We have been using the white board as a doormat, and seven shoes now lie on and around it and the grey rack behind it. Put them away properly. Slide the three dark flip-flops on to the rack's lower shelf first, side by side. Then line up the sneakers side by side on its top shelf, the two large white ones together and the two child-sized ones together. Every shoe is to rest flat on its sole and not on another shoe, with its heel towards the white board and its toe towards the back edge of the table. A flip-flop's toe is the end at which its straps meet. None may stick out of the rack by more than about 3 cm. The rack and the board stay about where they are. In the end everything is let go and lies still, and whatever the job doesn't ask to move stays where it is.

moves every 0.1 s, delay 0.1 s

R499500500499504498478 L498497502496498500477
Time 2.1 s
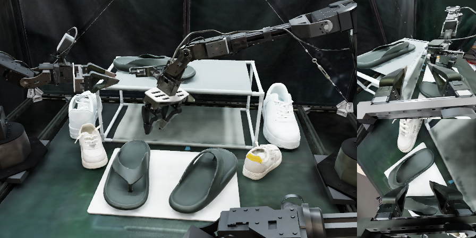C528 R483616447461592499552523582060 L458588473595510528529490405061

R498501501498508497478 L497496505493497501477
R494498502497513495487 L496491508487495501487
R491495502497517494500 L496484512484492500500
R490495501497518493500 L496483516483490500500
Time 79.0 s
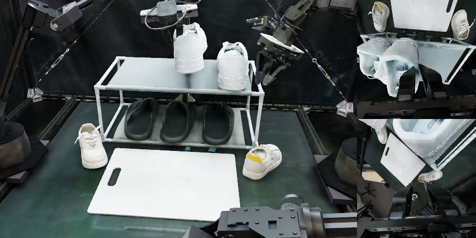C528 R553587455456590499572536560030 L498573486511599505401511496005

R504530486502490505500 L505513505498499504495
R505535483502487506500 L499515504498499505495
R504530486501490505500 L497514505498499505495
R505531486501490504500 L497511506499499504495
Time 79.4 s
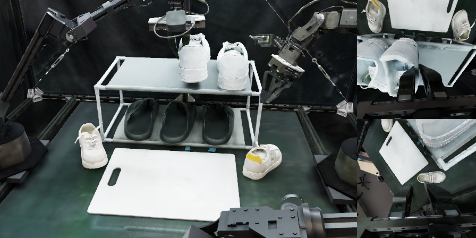C528 R555596449450587496558537573030 L500580487505600503400505496005

R505534483503488505500 L497512507498498504495
R505530486502490504500 L498509506499499503495
R505531485502490504500 L498505506499499502495
R505534482503488505500 L497504506499499502495
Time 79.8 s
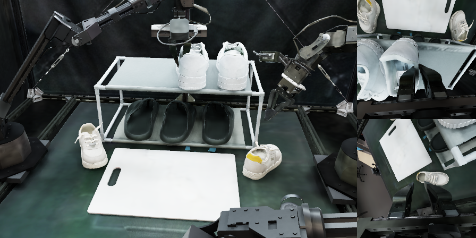C528 R557606444446584492543536583030 L500585488499600501400499495005

R504527486501492503500 L498503505
R503521488500495502500 L498503505
R503520489500495502500 L498502505
R501515491499496501500 L498502505500499501519
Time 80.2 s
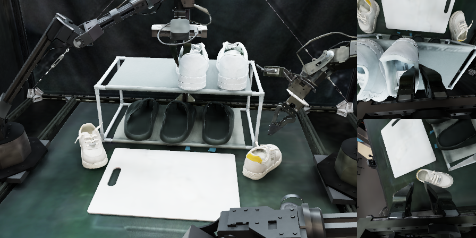C528 R559613440443581490532534589030 L500585488498600501400498495005

R501509495 L498501505500499501519
R500506497 L498500505500499500514
R501506498 L498498504
R501506498 L498490502501500497500
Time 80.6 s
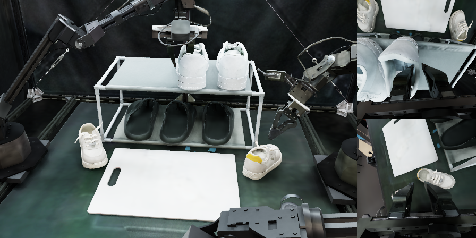C528 R559615439442580489529533590030 L500586489498600501400498495023

R501507498498501498500 L498481501502500495500
R501505499 L498469501503500490500
R500503499 L498461501504500488500
L497470500503500491500
